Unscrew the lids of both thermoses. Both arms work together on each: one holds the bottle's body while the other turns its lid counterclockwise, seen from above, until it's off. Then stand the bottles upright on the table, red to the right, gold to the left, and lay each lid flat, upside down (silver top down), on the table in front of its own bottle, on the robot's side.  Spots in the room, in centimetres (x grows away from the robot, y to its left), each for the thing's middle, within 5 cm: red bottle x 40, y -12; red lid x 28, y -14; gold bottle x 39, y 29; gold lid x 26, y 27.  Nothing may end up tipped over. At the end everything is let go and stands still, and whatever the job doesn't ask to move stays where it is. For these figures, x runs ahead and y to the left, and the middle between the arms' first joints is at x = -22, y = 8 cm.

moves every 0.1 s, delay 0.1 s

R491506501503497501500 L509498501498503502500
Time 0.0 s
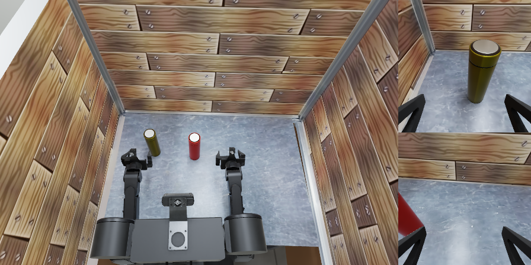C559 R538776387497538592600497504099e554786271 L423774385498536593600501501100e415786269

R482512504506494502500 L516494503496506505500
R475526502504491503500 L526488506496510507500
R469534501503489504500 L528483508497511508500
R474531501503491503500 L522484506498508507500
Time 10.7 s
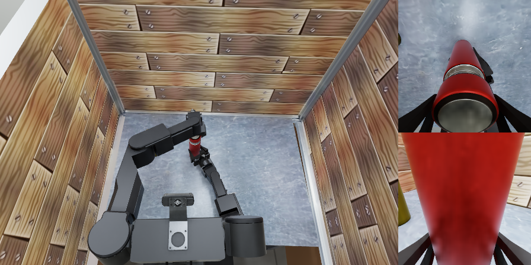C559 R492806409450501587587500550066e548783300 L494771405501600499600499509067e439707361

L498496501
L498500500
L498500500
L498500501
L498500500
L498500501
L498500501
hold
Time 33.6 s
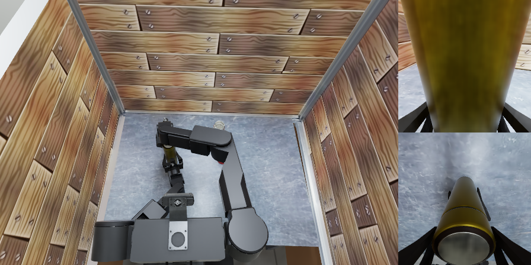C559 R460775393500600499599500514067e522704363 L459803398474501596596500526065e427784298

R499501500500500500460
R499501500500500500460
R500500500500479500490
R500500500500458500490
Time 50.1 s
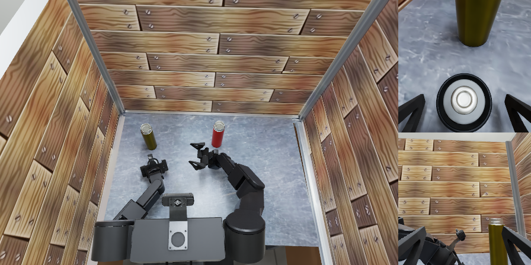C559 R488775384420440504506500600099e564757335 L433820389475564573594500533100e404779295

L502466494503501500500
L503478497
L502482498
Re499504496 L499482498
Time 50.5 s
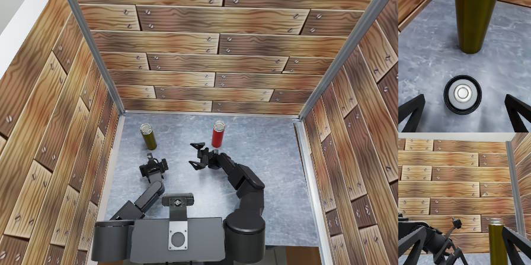C559 R488775384420440504506500600099e564757335 L434811386475563574594499533100e401778295

Re499504496 L499480499
L499481501
R498499499 L500483502
L499486503
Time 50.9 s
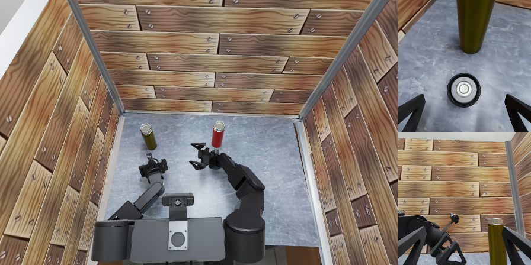C559 R488775385420441505506500600099e564758334 L435806384475563573595499533100e400777296

L498488502
L498487502
L498486502
L499486503
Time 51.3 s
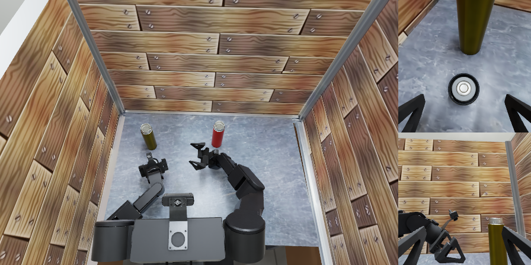C559 R488775385420441505506500600099e564758334 L435804383475563573595499533100e399777296

L498489504
L498492504
L497494503
L497494503
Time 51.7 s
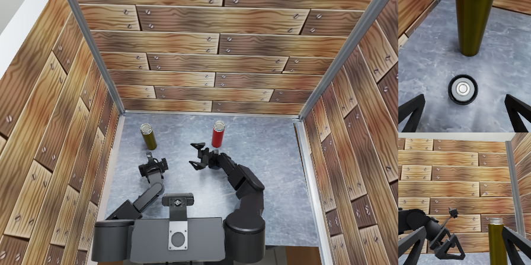C559 R488776384420441505506500600099e564758334 L435802383475563574595499532100e398776297

L497495503
L497495503
L498495503
L499496502
hold
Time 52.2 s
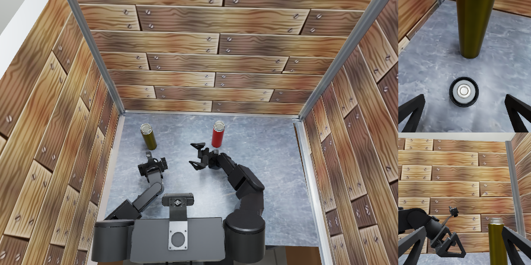C559 R488776384420441505506500600099e564758334 L435801383475562574595500532100e398776297

hold
hold
hold
hold
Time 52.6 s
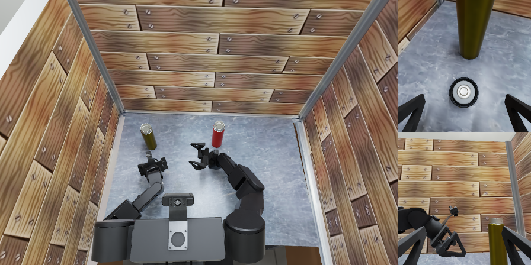C559 R488776384420441505506500600099e564758334 L435801384475562575595500532100e398776298

hold
hold
hold
hold
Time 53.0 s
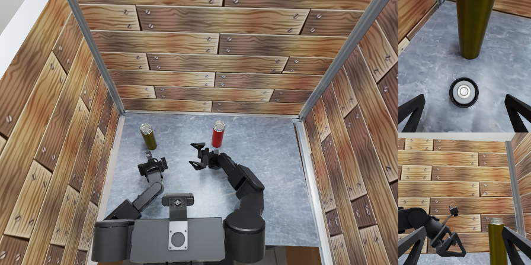C559 R488776384420441505506500600099e564758334 L435801384475562575595500532100e398776298

hold
hold
hold
hold
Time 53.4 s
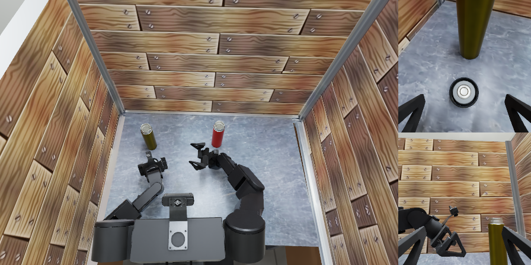C559 R488776384420441505506500600099e564758334 L435801384475562575595500532100e398776298

done
